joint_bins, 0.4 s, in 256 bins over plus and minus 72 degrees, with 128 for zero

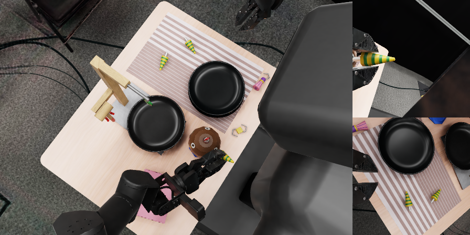R joints 27 -108 32 -115 -52 -2 10, 267 -370 203, 21 37 -91, 87 -49 0, 19. L joints -60 31 -139 -77 -35 -39 36, 82 22 150, -40 -88 -27, -49 45 -74, 26. Camera 162 154 1058, 12 -17 -98, -83 -56 0

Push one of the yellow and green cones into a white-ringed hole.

128 128 128 128 128 128 128 47 129 124 128 135 128 125 131 0
